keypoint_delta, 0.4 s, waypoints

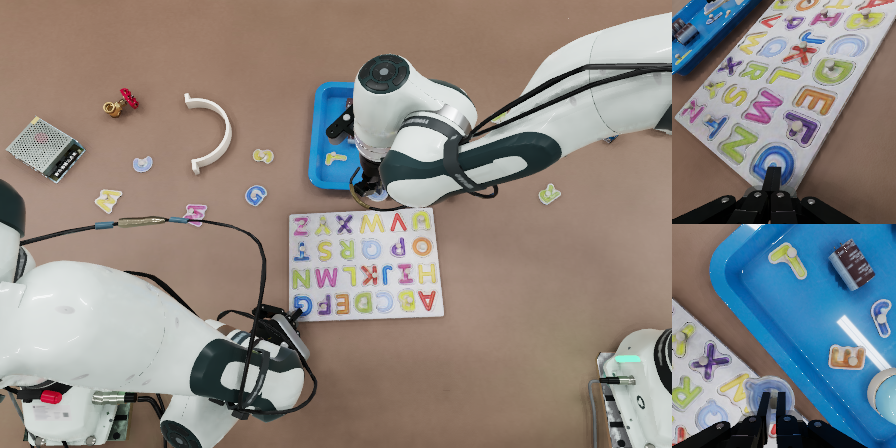R 58 956 441, 3 100 0, 67 -2 74, 9. L -107 1021 201, 36 70 62, 56 36 -74, 0. Camera 1043, -3 93 35, 100 3 0

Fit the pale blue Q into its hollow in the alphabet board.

R504495428496500513494501487 L497513498493500503499503497
